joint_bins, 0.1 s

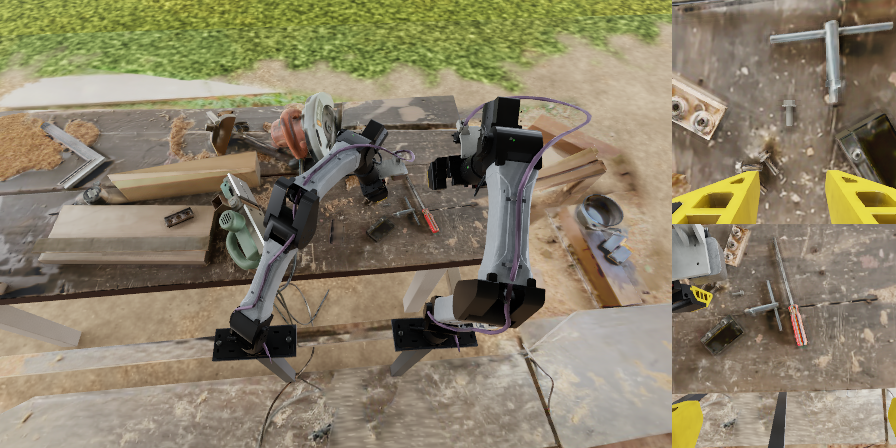R joints -12 77 97 -84 -7 -12, 269 -270 303, 44 2 -90, 2 -100 -1, 94. L joints -37 136 123 -60 17 40, 396 -125 92, 6 -40 -91, -98 -17 1, 33. Camera -198 22 935, 50 -2 -87, -5 -100 -1

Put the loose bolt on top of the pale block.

128 128 128 128 128 128 255 128 128 128 128 128 128 88
